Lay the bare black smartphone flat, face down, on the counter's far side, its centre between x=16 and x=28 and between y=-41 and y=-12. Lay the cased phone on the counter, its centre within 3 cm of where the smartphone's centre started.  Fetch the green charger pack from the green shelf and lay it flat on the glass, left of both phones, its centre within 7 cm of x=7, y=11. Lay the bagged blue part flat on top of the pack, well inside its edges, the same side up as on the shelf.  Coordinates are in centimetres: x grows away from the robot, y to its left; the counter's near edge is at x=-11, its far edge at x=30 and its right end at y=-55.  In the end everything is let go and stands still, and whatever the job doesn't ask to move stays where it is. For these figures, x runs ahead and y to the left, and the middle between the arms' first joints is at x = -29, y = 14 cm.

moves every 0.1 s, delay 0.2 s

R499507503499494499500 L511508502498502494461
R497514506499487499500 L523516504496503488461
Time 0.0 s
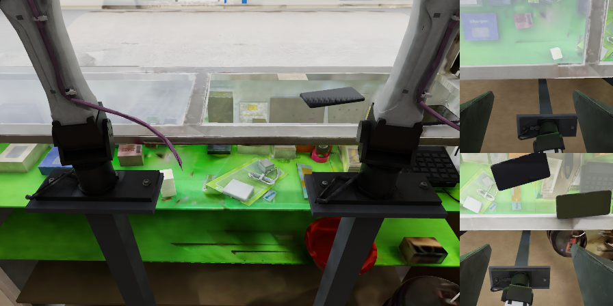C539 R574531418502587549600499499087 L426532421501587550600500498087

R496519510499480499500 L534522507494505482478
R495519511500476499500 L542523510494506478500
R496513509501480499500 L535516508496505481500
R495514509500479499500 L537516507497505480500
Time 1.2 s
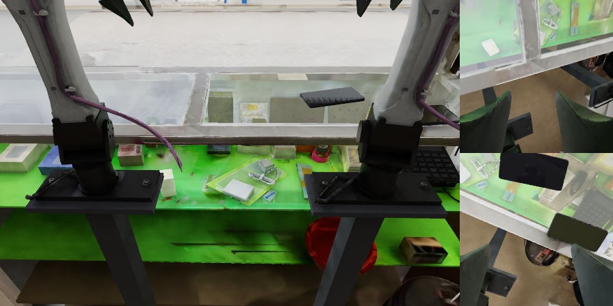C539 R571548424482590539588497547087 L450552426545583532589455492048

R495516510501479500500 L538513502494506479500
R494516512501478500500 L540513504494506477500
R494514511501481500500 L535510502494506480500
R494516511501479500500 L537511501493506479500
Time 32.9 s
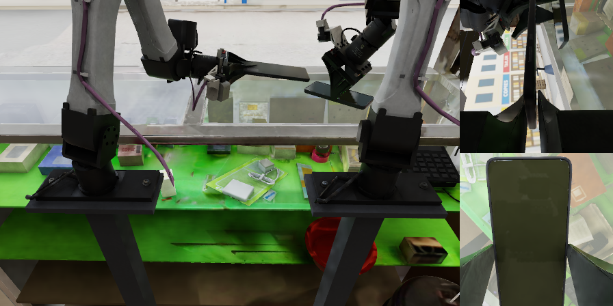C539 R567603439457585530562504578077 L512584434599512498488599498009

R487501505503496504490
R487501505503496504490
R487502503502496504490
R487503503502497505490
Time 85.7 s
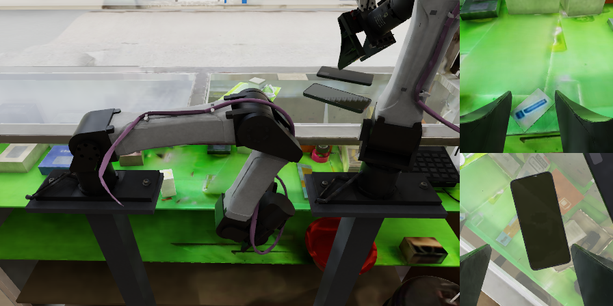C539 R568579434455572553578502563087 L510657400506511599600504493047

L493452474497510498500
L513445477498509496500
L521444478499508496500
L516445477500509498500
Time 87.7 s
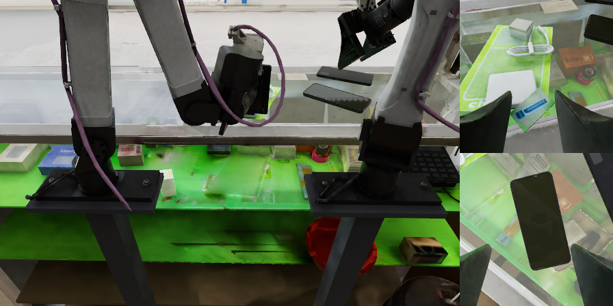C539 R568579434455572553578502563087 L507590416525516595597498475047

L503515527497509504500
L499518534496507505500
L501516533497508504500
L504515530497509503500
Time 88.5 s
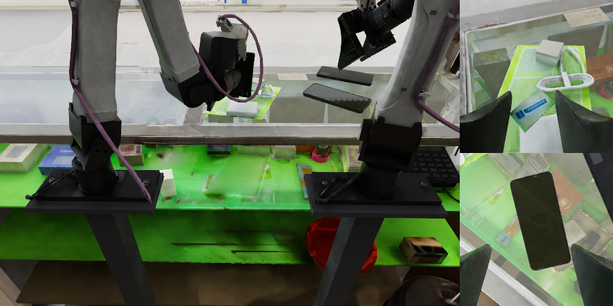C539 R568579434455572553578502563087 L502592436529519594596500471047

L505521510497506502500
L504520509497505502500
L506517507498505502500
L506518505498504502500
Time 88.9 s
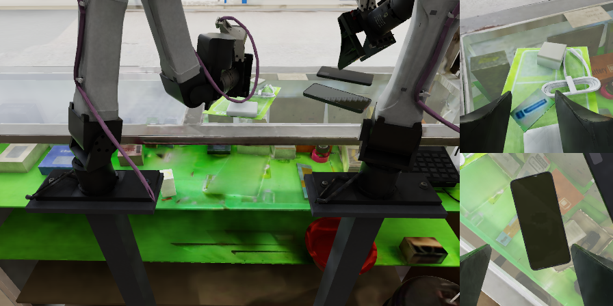C539 R568579434455572553578502563087 L501595439531519593595500468047

L506520503498504502500
L505521503497504502500
L504521502497503502500
L505517502498503501500
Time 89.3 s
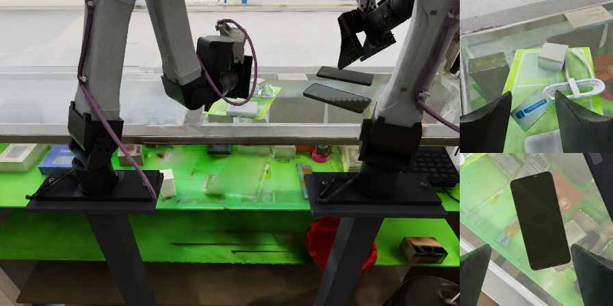C539 R568579434455572553578502563087 L502597440532519593594500467047

L505515501498503501500
L505514501497503502500
L504513501497503502500
L504513500497503502500
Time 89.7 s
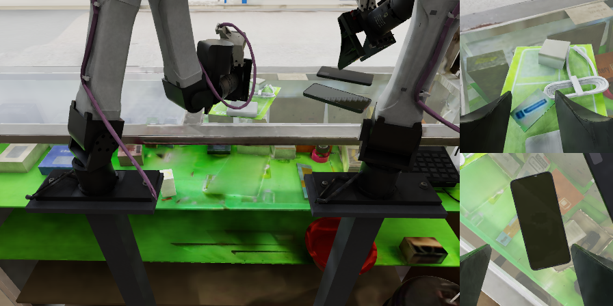C539 R568579434455572553578502563087 L502598440532519593594500467047

L504513500497503502500
L504512499498502502500
L502508499
L501504500
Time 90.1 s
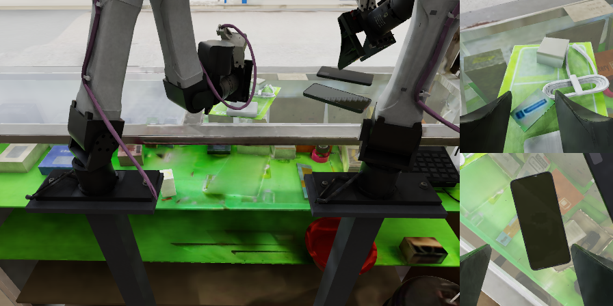C539 R568579434455572553578502563087 L502600441534521592594501465047

hold
hold
hold
hold
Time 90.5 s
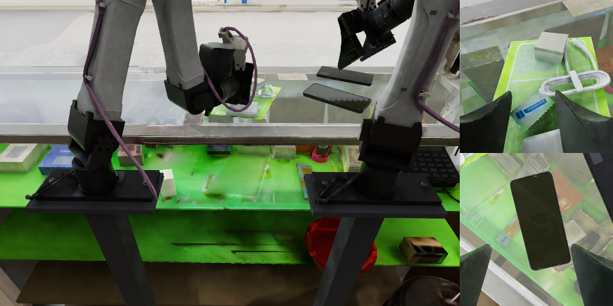C539 R568579434455572553578502563087 L503601441534521591594501465047

L500500500500500500524
L500500500500500500524
L500499500500500500515
hold
hold
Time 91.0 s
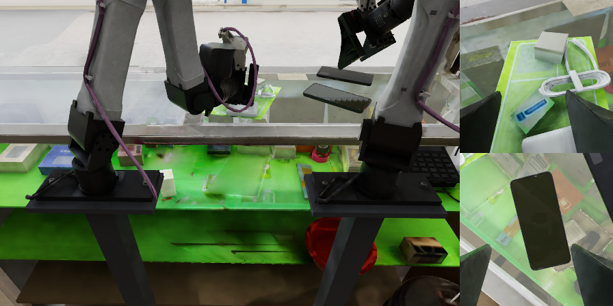C539 R568579434455572553578502563087 L503601441534521591594501465070

hold
L500490500
L500480500
L495466499499501500500
L492453500500501498500
L481452500498501498500
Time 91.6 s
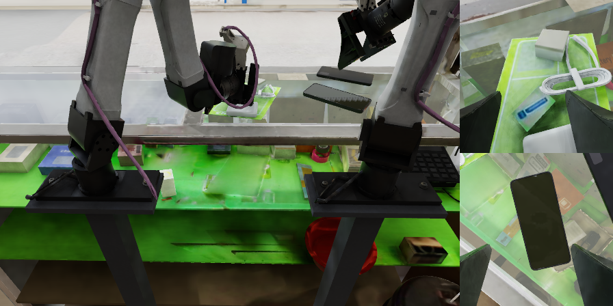C539 R568579434455572553578502563087 L502600440533527590593504464070

L471461498495502499500
L468472497494503499500
L467478494493504500500
L466486490491506502500
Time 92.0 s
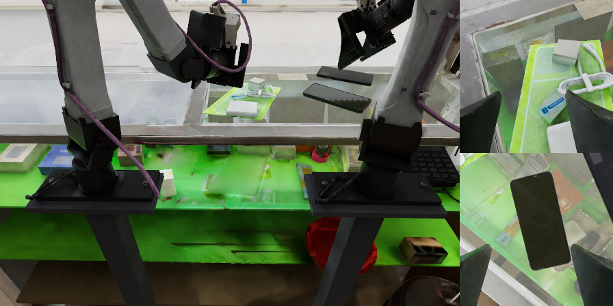C539 R568579434455572553578502563087 L494589441532532589594503465070

L465487490491506502500
L466484491492506501500
L471483493492507501500
L477479497495507500500
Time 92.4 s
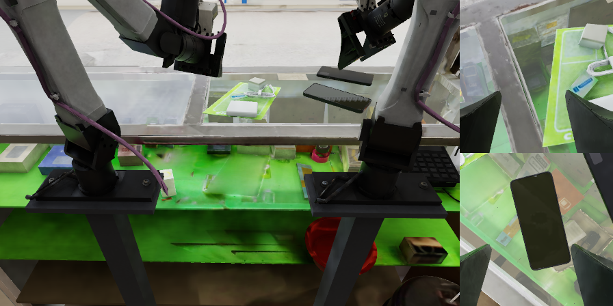C539 R568579434455572553578502563087 L478587438531548582593502464070

L486477500499507499500
L489479500500506499500
L491483499499506500500
L491484500500504500500
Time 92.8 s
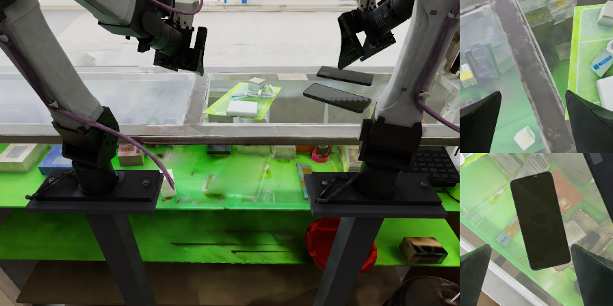C539 R568579434455572553578502563087 L469584436532556576592500461070

L494483501501504499500
L494484501502503499500
L495485501502503499500
L495485500502502500500
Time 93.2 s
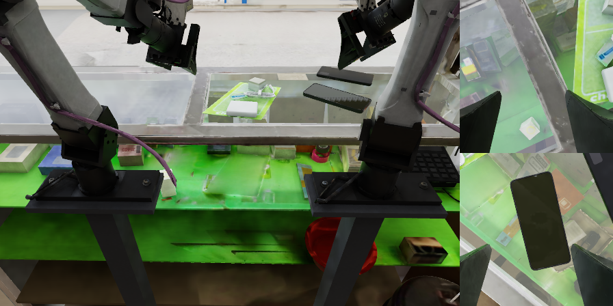C539 R568579434455572553578502563087 L465583436533560573591499459070

L494485501501502500500
L495485502
L498486503503502499500
L501488501503502499500
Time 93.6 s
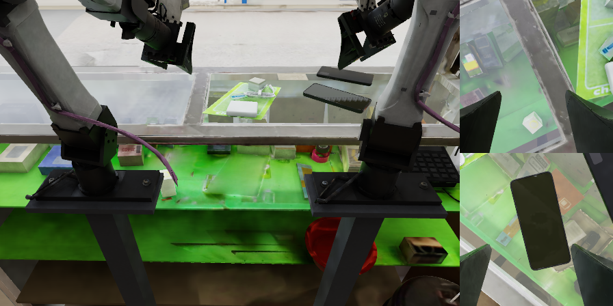C539 R568579434455572553578502563087 L463582435533562571591499458070

L502489501503501499500
L501489501503501499500
L501489501503500499500
L501490501503500499500
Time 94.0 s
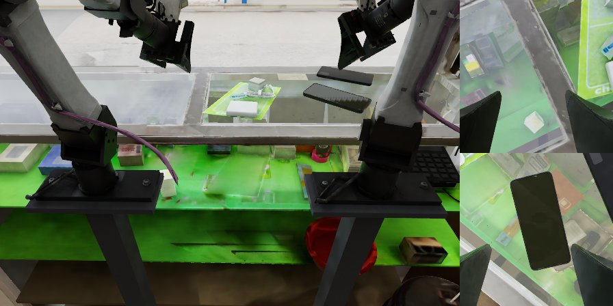C539 R568579434455572553578502563087 L463582435534562571590499457070

L500494501
hold
hold
hold
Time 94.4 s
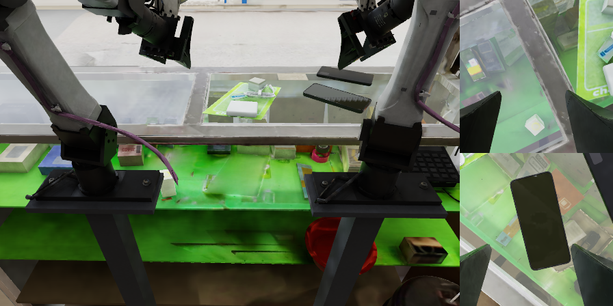C539 R568579434455572553578502563087 L463579436535560572590500457070

hold
hold
hold
hold
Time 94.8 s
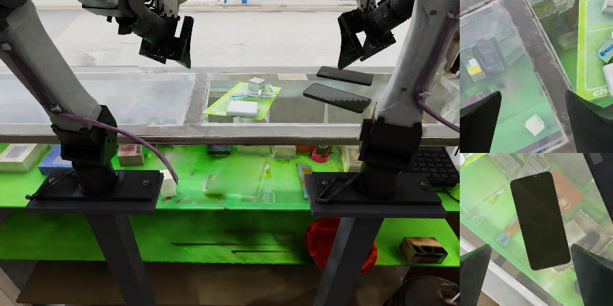C539 R568579434455572553578502563087 L463579436535560572590500457070

hold
hold
hold
hold
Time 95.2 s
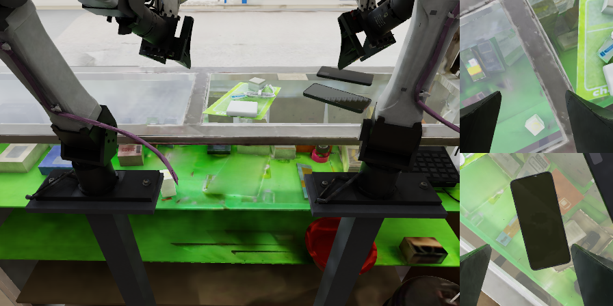C539 R568579434455572553578502563087 L463579436535560572590500457070

hold
hold
hold
hold
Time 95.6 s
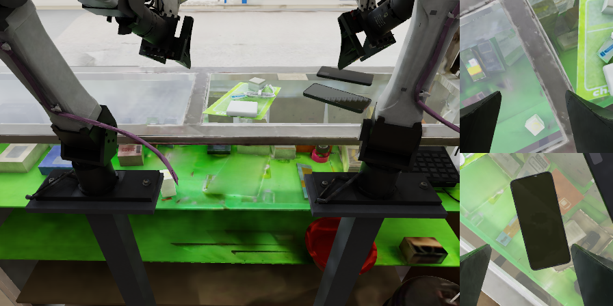C539 R568579434455572553578502563087 L463579436535560572590500457070

done
